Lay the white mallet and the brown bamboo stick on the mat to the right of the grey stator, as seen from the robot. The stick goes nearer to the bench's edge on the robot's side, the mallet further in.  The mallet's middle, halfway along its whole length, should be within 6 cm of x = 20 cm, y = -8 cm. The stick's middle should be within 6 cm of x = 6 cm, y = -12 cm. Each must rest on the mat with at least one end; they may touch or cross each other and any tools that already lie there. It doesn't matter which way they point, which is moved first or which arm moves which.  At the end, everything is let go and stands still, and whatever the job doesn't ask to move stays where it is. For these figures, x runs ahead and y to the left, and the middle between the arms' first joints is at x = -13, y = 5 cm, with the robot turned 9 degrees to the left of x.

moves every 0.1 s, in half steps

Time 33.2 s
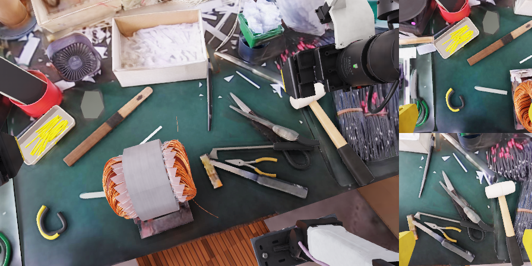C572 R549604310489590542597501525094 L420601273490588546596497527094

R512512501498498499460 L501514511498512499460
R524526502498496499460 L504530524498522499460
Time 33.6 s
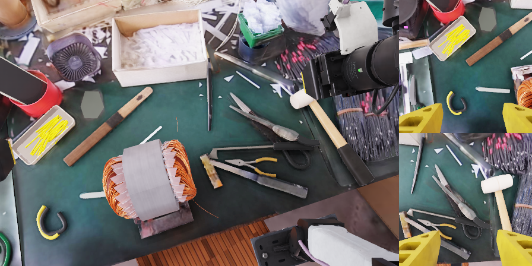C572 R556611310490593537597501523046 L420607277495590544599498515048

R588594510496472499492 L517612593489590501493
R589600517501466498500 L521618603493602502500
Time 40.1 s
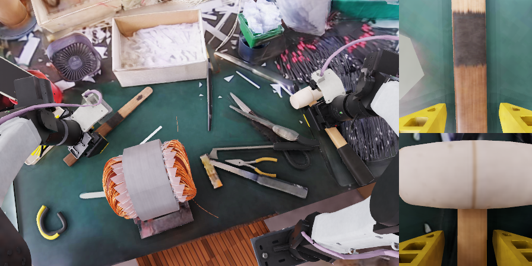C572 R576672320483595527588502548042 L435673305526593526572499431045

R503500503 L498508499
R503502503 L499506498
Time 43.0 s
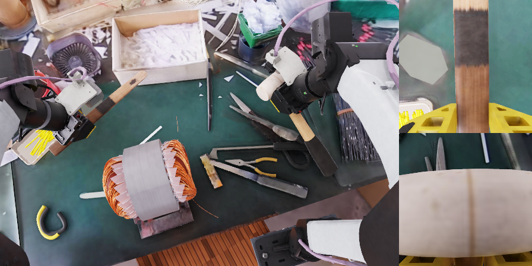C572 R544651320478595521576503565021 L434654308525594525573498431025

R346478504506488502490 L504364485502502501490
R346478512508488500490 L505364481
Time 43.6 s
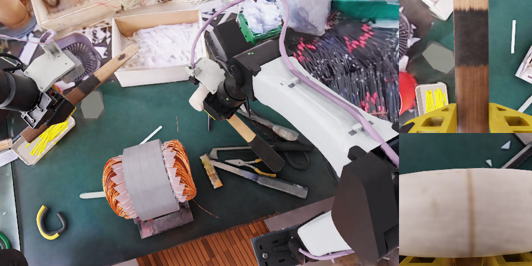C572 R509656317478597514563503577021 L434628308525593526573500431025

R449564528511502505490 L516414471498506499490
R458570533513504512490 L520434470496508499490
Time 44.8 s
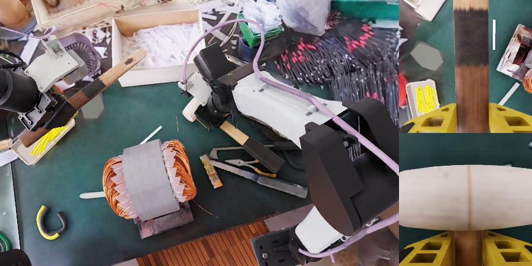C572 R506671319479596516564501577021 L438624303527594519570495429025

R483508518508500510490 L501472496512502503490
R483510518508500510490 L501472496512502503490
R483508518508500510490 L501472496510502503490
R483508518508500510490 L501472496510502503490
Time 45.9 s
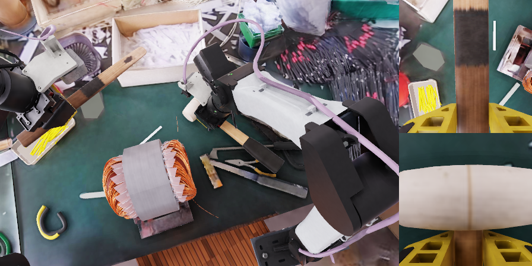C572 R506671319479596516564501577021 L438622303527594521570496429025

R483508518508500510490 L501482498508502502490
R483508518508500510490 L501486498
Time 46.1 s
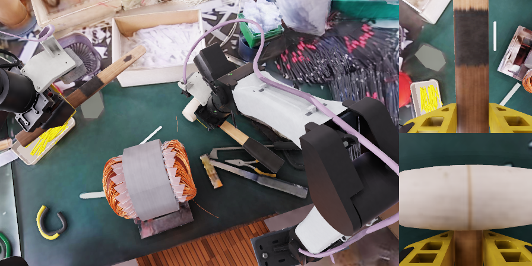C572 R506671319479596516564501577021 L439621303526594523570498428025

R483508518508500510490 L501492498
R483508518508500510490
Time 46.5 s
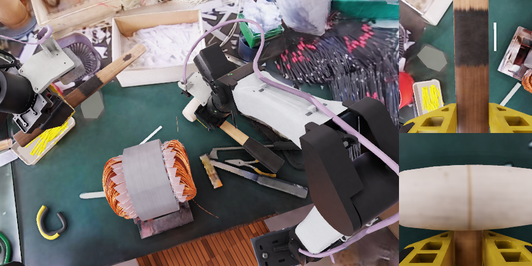C572 R506671319479596516564501577021 L439620302526594524569499428025

R483508518508500510490
R483508518508500510490
R491508512508500510529
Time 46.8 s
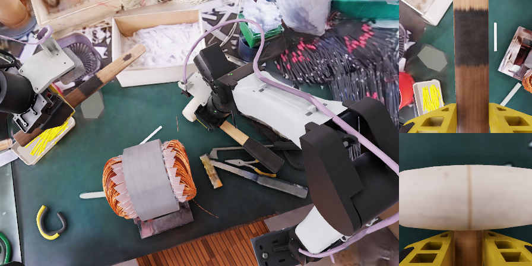C572 R506671319479596517564501577023 L439620302526594524569499428025

R499506504508500510529
R501486502508500508525
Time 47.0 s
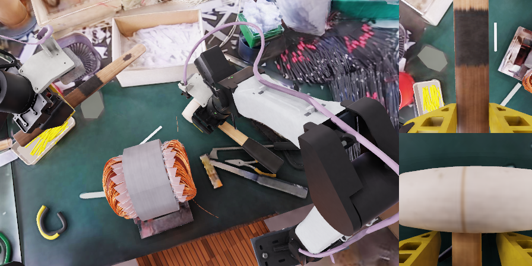C572 R506673318478596517564501577049 L439620302526594524569500428026

R502462499504500507500
R504408501506500508500
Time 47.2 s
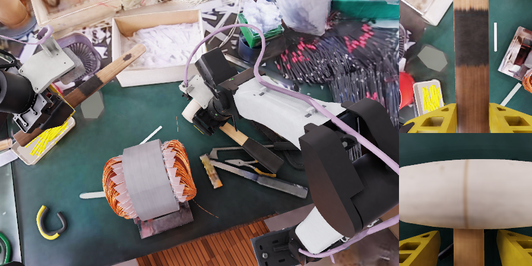C572 R506672318478596517564501577049 L439620302526594524569500428026

R509368498506500508500
R530336506506502508500
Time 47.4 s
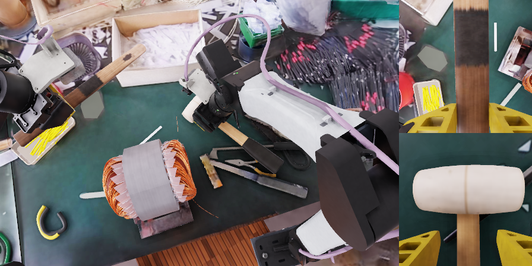C572 R506666318477596518564501577049 L439620302526594524569500428026

R552328507504504507500
R590354511501508504500 L522502493498504499490
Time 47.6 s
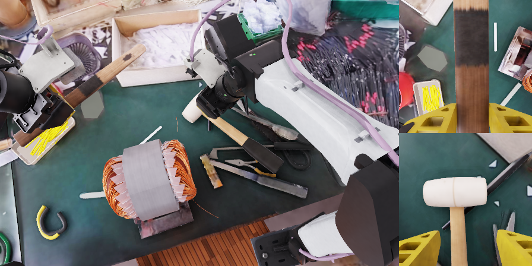C572 R508651321474594524566499575049 L439620302526594524569500428026

R615380511497508503500 L543502484499508498490
R628402515497508503500 L590500465501516498490
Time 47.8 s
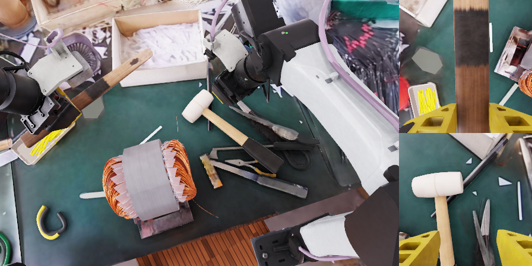C572 R520640325475593526572500570049 L443622301527594521566497425026

R629408519499506504500 L622490451504520499490
R624406524502504507500 L645480443507524498490
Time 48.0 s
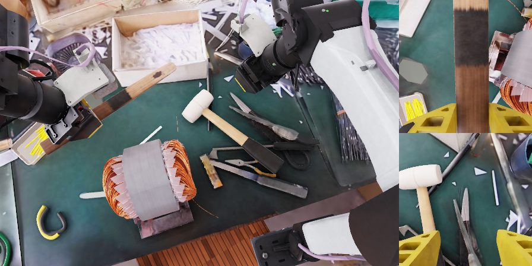C572 R531633329476593528576500565049 L454622296529594518560497420026

R619404527504502507500 L651476442509524496490
R609416526502500507500 L646486445507520496490
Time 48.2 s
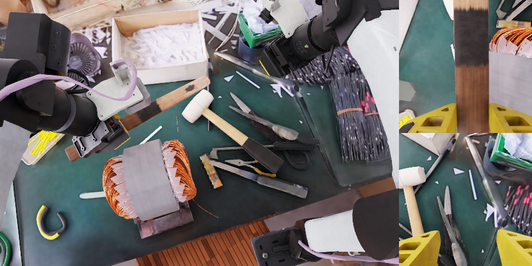C572 R542624333476591533579498561049 L468621291532593517551498414026

R598434521498500508500 L646494447503518497490
R580466508496496507500 L647496449503518497490
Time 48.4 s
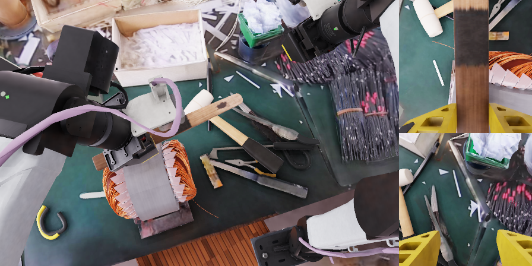C572 R551618337477591535581498559049 L481621285534593514543498410026

R568490501496494507500 L647494451505518497490
R545506493497490505500 L647492449505516497490
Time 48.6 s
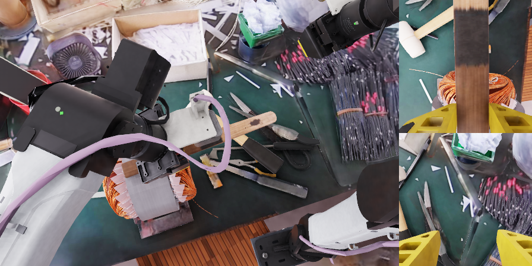C572 R558618337476591534582500558049 L494621280536593511534498406026

R528508495499488504500 L647492451505516495490
R511500497501488504500 L648500456503514495490
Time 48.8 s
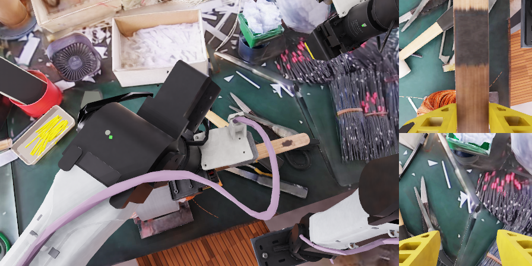C572 R560620337476591532581501559049 L506621273537593508525498403026

R501494498503490505500 L652508463503514495490
R498494499503492505500 L637550475503512495490
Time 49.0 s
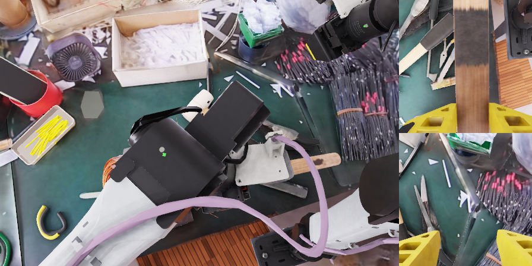C572 R560620336475591532580501560049 L518623268538592504518497402026

R496492499503494503500 L620586484505508495490
R498492499503496503500 L577626499505500495490
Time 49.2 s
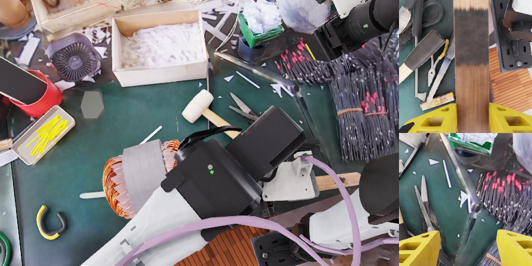C572 R560620336475591532580501560049 L526630264538592502512497401026

R498492499503496503500 L546652512505496495490
R498492499503496503500 L528652526508492494490
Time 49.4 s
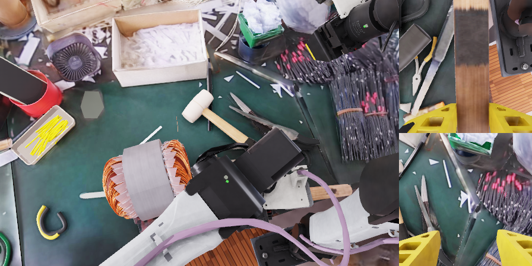C572 R560620336475591532580501560049 L527644262536593500512495401026

R498492499503496503500 L529638532511492490490
R498494499503496503500 L532614537511494488490
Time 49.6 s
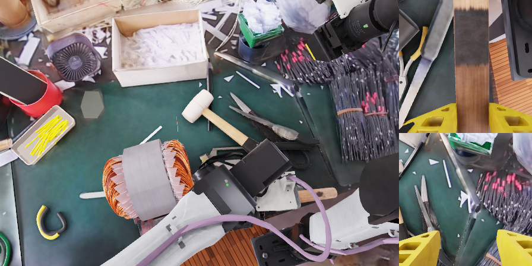C572 R560620336475591532580501560049 L527656262535594500513495401026

R498492499503496503500 L532600535512494487490
R498494499 L529580532511494488490
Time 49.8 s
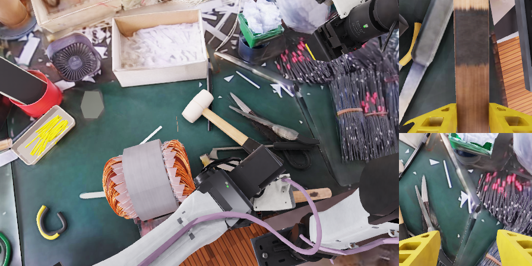C572 R560620336474591532580501560049 L528665263536593501513496401026

R500494500 L524568527511496490490
R500494500 L522548526508496492490
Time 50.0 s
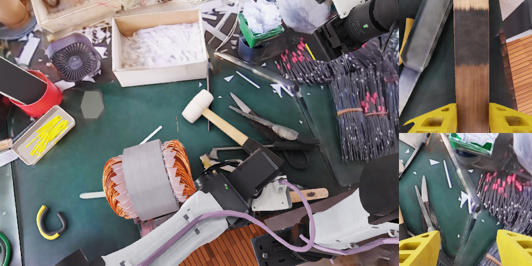C572 R560620336474591532580501560049 L529670263538593502513497401026

R500494500 L519536523508496492490
R500494500 L513522520506496493490
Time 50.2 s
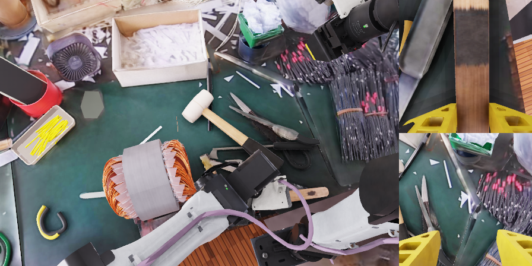C572 R560620337474591532580501561049 L530672264539592503513498401026

R500494500 L509514515505496497490
R500494500 L507512512
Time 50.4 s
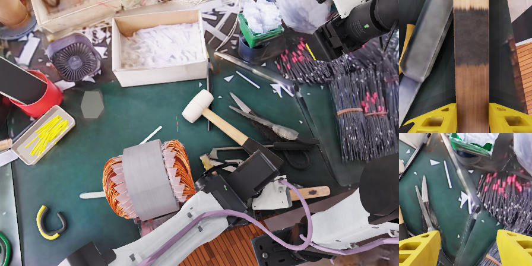C572 R560619337474591532579502561049 L530672265540591504513499401026

R498494499 L504512509
R498494499 L501512511
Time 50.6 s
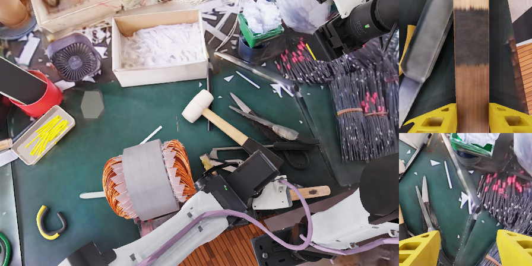C572 R560619337473591532579502561049 L530672265540591504513499401026

R498496499 L501512511
R500496500 L501512511
R500496500 L501510511
R500496500 L502510509
R500496500 L502510509
R500496500 L502510509
R500496500 L502510509
R500496500 L502510509
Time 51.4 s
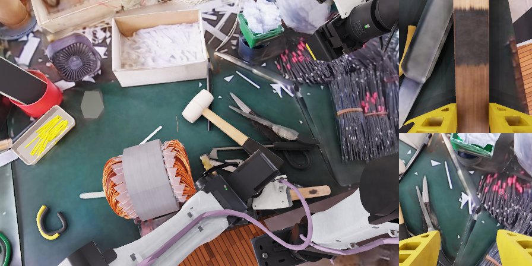C572 R560619337473591532579502561049 L531672265541591504513499401026

R500496500 L502510509
R500496500 L500510508
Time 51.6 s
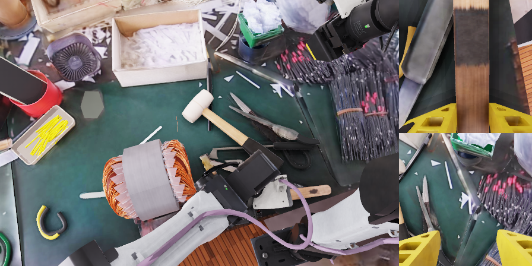C572 R560619337473591532579502562049 L531672265541591505513499401026

R500496500 L501508504
L501508504
L501508504
L500508506
L500508506
L501508504
L501508504
L501508504
L500508506
L500508506
L500508506500496500521
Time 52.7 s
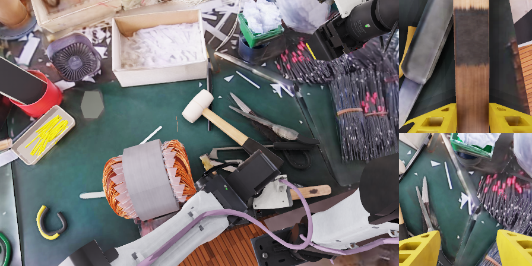C572 R560619337473591532579502562049 L531672265541591505513499401026

L501508504499496502521
L501508504500498500519
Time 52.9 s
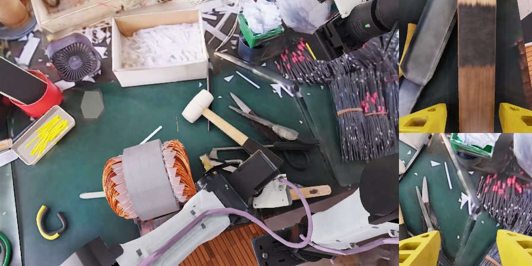C572 R560619337473591532579502562049 L531674266540592505515499401045

hold
L500492500
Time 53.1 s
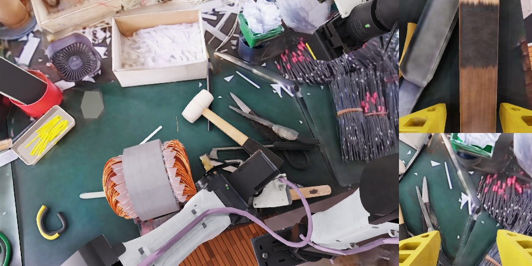C572 R560619337473591532579502562049 L531674266540591506515500401045

L498492499
L499472498
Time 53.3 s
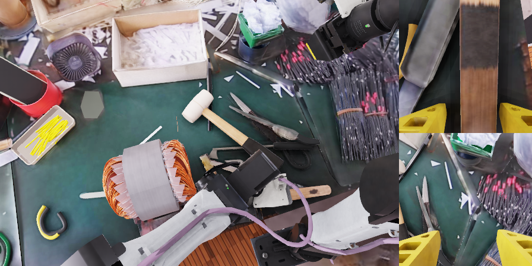C572 R560619337473591532579502562049 L531674266540591506515500401045

L497452497
L499406498
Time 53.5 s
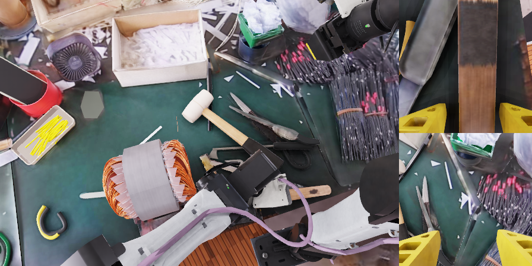C572 R560619337473591532579502562049 L531674266539592505515499401045

L500362500
L502342501
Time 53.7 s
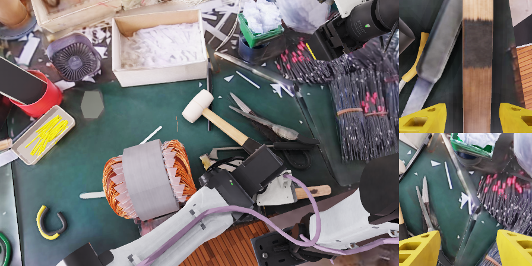C572 R560619337473591532579502562049 L532665267540592505515499401045

L495346497
L485390488
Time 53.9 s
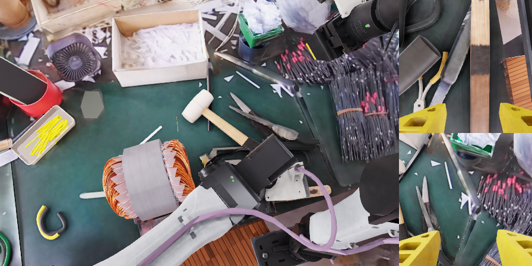C572 R560619337473591532579502562049 L534653268543590508515502401045

L476428479494500507500
L474458479494500507500
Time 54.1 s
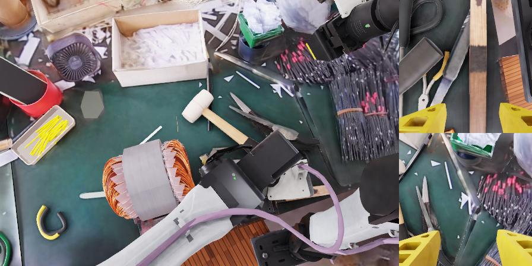C572 R560619337473591532579502562049 L533651268541591506515500401045

L480466482
L487466488
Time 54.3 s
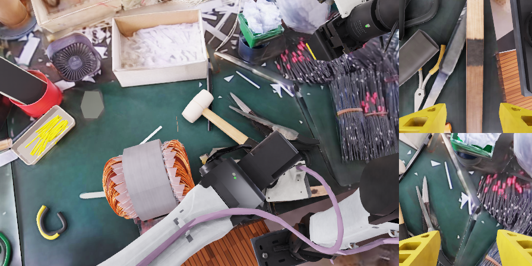C572 R560619337473591532579502562049 L532651267539592505515499401045

L493464494
L495462495
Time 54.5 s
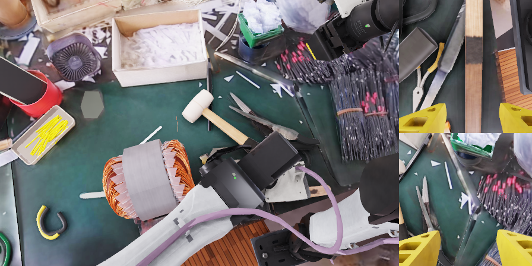C572 R560619337473591532579502562049 L531651266538592504515498401045

L497462497
L497462497503500495500
L499462498503500495500
L499462496503502495500
L499462496503502495500
L497462497502502494500
L497462497503502495500
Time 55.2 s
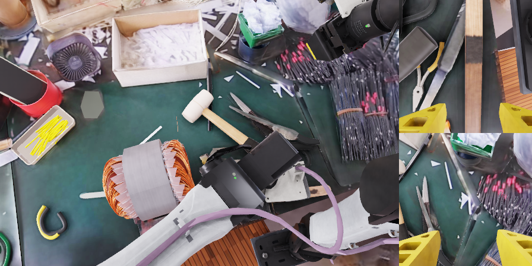C572 R560619337473591532579502562049 L531651266538593504515498401045

L499462496503502495500
L499464496503502495500
L499464496503502495500
L499462498503502495500
L499462498503502495500
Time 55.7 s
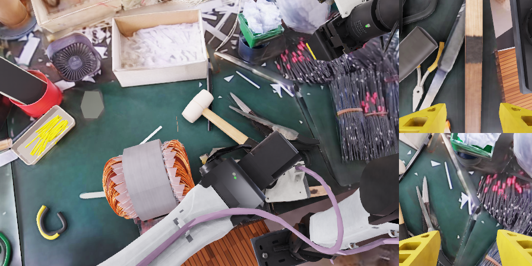C572 R560619337473591532579502562049 L531651266538593504515498401045

L499464498503502495500
L497464497503502495500
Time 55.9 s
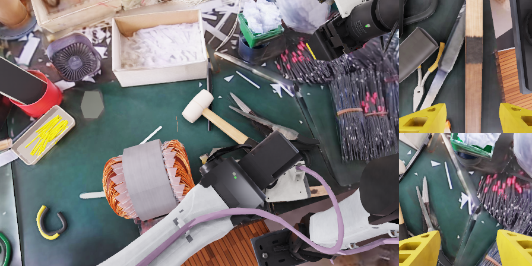C572 R560619337473591532579502562049 L531651267538592504515498401045

L497466495502502494500
L497466495503502495500
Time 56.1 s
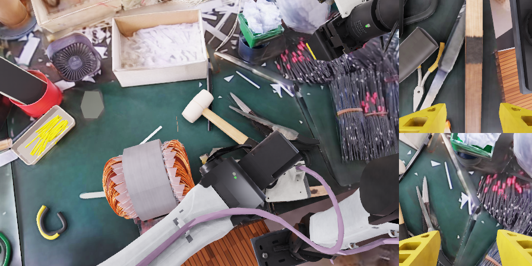C572 R560619337473591532579502562049 L531651267538592504515498401045

L497466495503502495500
L497466495502502494500
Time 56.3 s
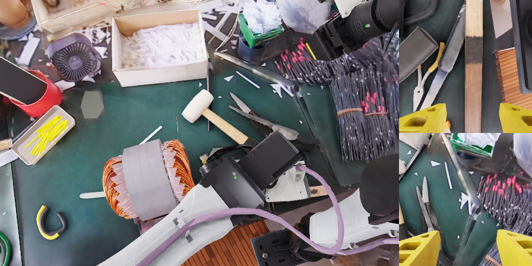C572 R560619337473591532579502562049 L531651267538592504515498401045

L497466495502502494500
L497466495503502495500
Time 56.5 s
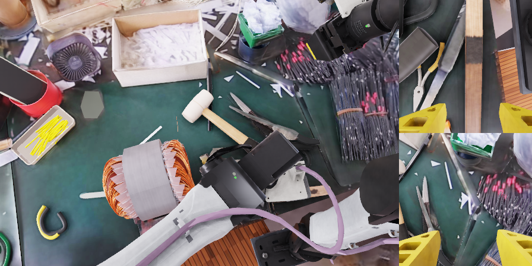C572 R560619337473591532579502562049 L531651267538592504515498401045

done
